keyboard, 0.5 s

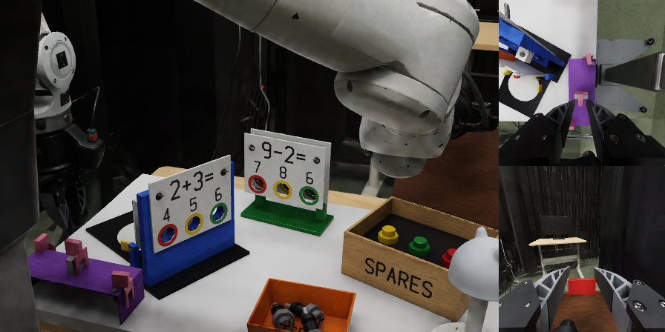R 367 340 981, 63 7 77, 77 0 -63, 40. L -272 467 819, 10 99 -2, -32 2 -95, 20. Camera 611, 0 42 91, 100 0 0

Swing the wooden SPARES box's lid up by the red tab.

R> z18
